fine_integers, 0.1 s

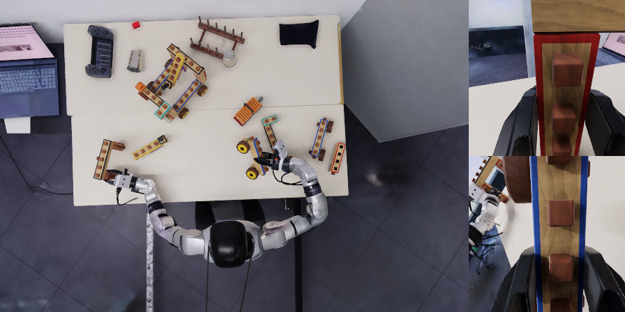R 291 -125 137, 32 88 -35, 56 -47 -68, 31. L 270 504 80, 33 94 -1, 94 -33 -1, 31. Camera 240 -24 1505, 5 -1 -100, -9 -100 0
29052,-12451,13713,-19575,-4102,-7293,3121,27022,50441,7997,-14618,-10272,-14484,3134

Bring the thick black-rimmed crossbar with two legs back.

29046,-12436,13714,-19562,-4114,-7292,0,27069,50451,8580,-14647,-10311,-14449,0
